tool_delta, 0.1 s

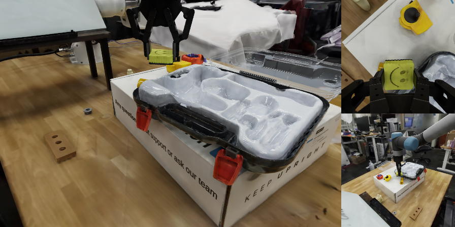R -20 132 490, 0 100 0, 100 0 -5, 46. Camera 331, 0 51 86, 100 1 0

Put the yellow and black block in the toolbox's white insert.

R429586497500500501460
